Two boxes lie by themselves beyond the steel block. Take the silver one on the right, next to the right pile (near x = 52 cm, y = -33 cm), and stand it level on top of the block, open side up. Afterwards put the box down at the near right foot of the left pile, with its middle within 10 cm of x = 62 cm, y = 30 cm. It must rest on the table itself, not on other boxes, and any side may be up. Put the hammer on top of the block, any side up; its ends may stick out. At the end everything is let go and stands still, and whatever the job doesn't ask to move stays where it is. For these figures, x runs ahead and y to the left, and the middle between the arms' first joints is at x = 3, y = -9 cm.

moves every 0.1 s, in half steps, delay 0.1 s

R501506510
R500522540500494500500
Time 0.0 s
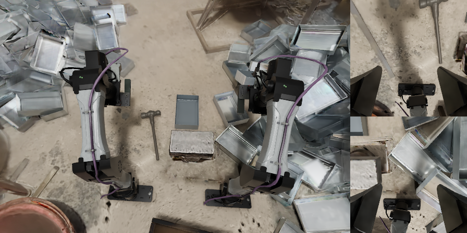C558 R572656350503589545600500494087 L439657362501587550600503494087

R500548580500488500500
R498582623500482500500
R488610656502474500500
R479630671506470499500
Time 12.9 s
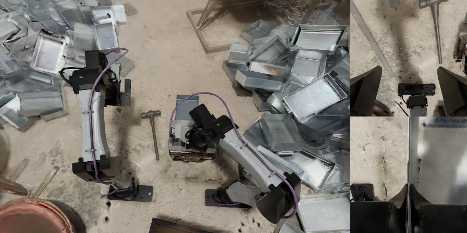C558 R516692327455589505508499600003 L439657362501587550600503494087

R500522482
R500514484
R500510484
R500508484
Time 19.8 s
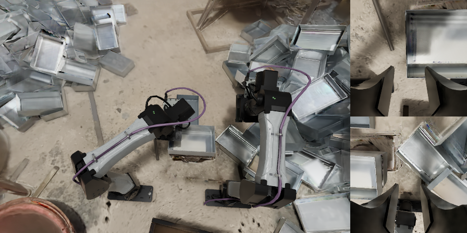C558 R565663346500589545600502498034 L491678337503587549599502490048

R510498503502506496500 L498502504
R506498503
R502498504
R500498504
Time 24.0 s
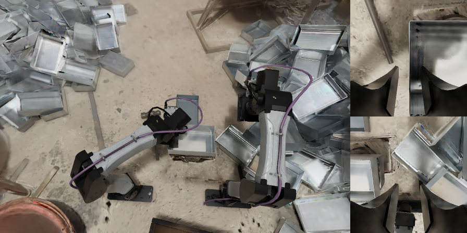C558 R567662346503589546600499494034 L490696340502586551600503491034

L500500500500498500467
L500500500500498500485
hold
hold
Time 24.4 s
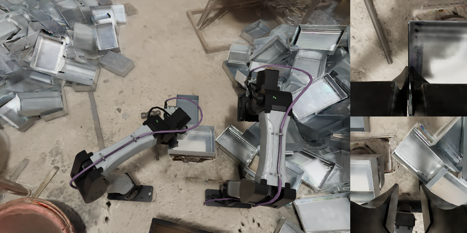C558 R567662346503589546600499494034 L490696341503586551600502491002

hold
L498486500
L498472500
L485450510500496502499
L476430522500494500499
L479438528502494498499
L488456525504496496499
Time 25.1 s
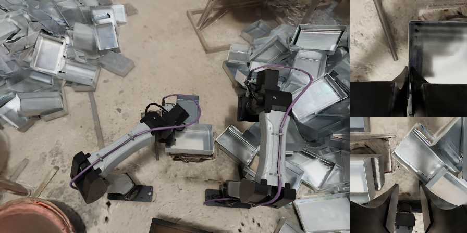C558 R567662346503589546600499494034 L487691342499587550600505493002

L496476517500500498499
L497480514500500496499
L504476518501498494499
L512476517503500492499
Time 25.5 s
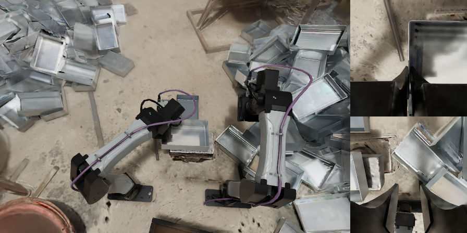C558 R567662346503589546600499494034 L483689343496587549600507495002

L518476514503500492499
L520478514503500492499
L520478514503500492499
L520480514505500489499
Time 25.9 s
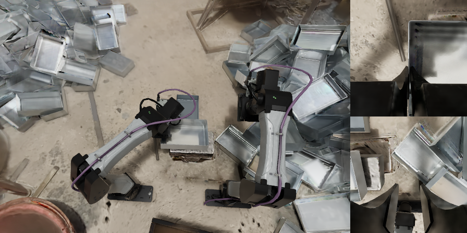C558 R567662346503589546600499494034 L483689344496587549600507496002

L515482511505500491499
L511490507503500494499
L509492507503500494499
L507494505
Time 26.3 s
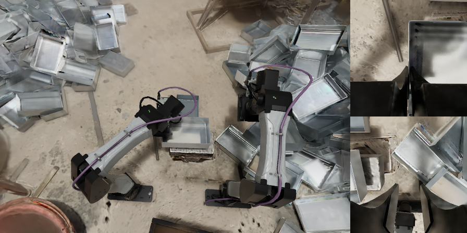C558 R567662346503589546600499494034 L484687345498587550600505495002

L505496506
L505496506
L505496506
L505496506
L504498504
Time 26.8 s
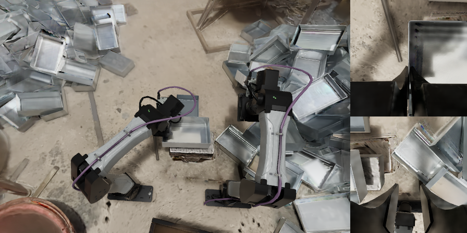C558 R567662346503589546600499494034 L484687345499587550600504496002

L502498504
hold
hold
hold
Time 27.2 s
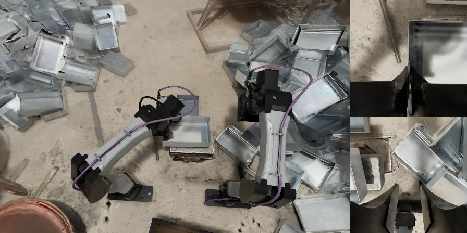C558 R567662346503589546600499494034 L485686345500586551600503496002

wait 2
L487500507500498502499
L474500519500494502499
L455502537500490500499
L444502548500488500499
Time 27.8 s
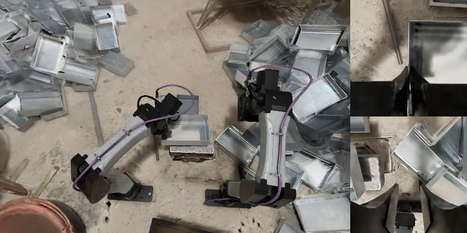C558 R567662346503589546600499494034 L482686347498586551600503499002

L439502554500488500499
L441504554498490502499
L445506556498492500499
L448508560498492500499
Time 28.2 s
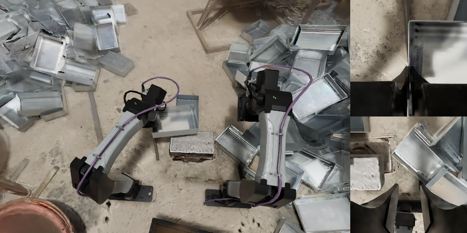C558 R567662346503589546600499494034 L470686356492586551599503511002

L448508564498492500499
L448506564498492500499
L450504565500492498499
L448506565500492498499
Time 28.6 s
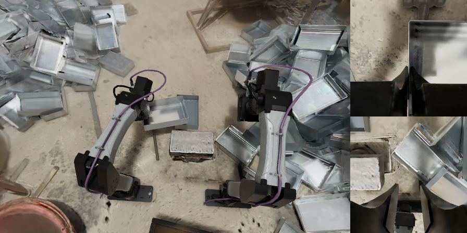C558 R567662346503589546600499494034 L459687365487586549598504520002

L448508565498492498499
L448510565498492498499
L448516565498492498499
L448520564498490498499
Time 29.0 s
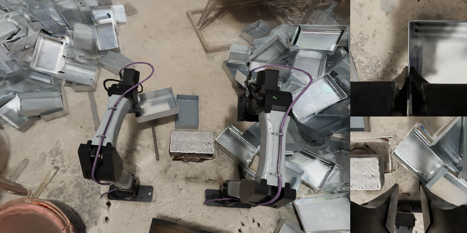C558 R567662346503589546600499494034 L448687374482586548596504528002

L448524564498490498499
L448526565500490498499
L448530564500490498499
L448534564500490498499
